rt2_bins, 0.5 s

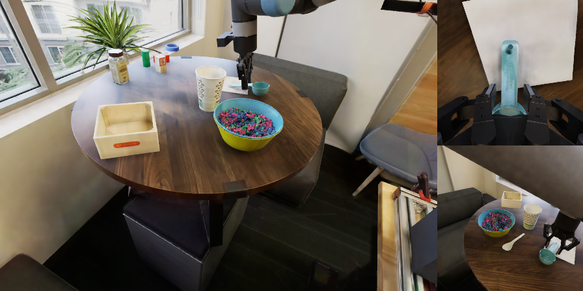R 687 -180 33, -20 -4 -98, 20 -98 0, 38. Camera 411 524 378, 34 -67 -65, -85 -51 9

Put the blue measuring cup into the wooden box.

0 128 128 128 128 128 128 254
